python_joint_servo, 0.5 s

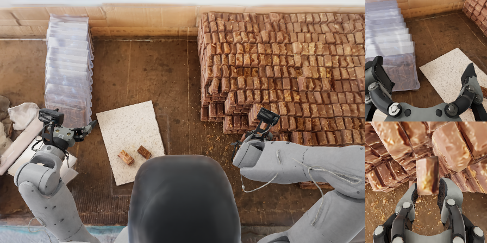R joints 58 -62 -74 -129 111 34 -47, 424 -309 120, 60 -35 -72, -50 -87 1, 34. L joints 82 -84 -123 -127 51 -32 -63, 460 341 227, 93 -26 -26, -27 -96 0, 121. Camera 66 -7 1112, 39 -1 -92, -1 -100 1
right.servo_j([1.019, -1.076, -1.293, -2.260, 1.943, 0.601, -0.817])
right.gripper.move(0.034)
left.servo_j([1.434, -1.471, -2.144, -2.214, 0.888, -0.565, -1.096])
left.gripper.move(0.121)

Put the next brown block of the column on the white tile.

right.servo_j([1.100, -1.081, -1.261, -2.318, 2.012, 0.632, -0.833])
right.gripper.move(0.018)
